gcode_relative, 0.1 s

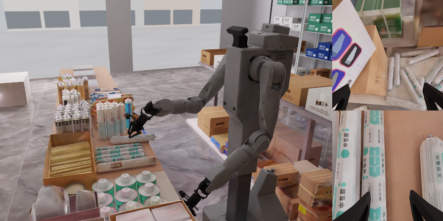R 802 -45 95, 65 -7 -76, -11 -99 -1, 49. L 592 302 -298, 77 12 -63, 1 -99 -17, 89. Base. Camera 1145 1632 874, -31 -89 -34, -95 33 0

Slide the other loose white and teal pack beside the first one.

T1 G91 G1 X-8.8 Y-11.8 Z-4.7 A-0.4 B-0.1 C-0.3 S49.0
